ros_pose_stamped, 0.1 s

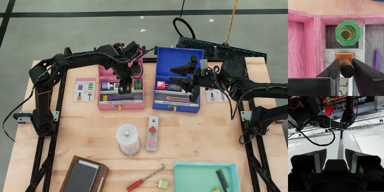R 103 -79 325, 12 99 12, -97 9 22, 36. L 206 90 79, 1 -26 -96, -100 -3 -1, 13. Camera -304 13 1033, 42 1 -91, 0 -100 -1
right_pose: {position: {x: 0.1030, y: -0.0791, z: 0.3248}, orientation: {x: -0.381, y: 0.541, z: 0.556, w: 0.503}}
right_gripper: {position: 0.0359}
left_pose: {position: {x: 0.2062, y: 0.0902, z: 0.0789}, orientation: {x: 0.712, y: -0.690, z: 0.097, w: 0.090}}
left_gripper: {position: 0.0128}

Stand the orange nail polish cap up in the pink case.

right_pose: {position: {x: 0.1031, y: -0.0790, z: 0.3247}, orientation: {x: -0.381, y: 0.541, z: 0.556, w: 0.503}}
right_gripper: {position: 0.0368}
left_pose: {position: {x: 0.2062, y: 0.0903, z: 0.0787}, orientation: {x: 0.710, y: -0.692, z: 0.099, w: 0.092}}
left_gripper: {position: 0.0278}
